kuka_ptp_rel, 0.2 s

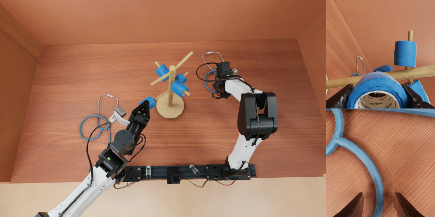R joints 2 118 72 -28 19 49, 425 -293 19, 27 -31 -91, -77 -64 -1, 33. L joints -40 36 20 8 -19 -77, 257 110 259, 93 -34 -13, 3 -30 95, 47. Camera 26 32 905, 32 1 -95, -2 -100 -2

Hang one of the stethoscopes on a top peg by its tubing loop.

R: PTP_REL {A1 -0.16, A2 0.06, A3 -0.01, A4 0.07, A5 -0.33, A6 0.04}
R: GRIP(25.8)
L: PTP_REL {A1 -0.10, A2 0.09, A3 0.27, A4 0.00, A5 -0.01, A6 0.18}
L: GRIP(31.5)
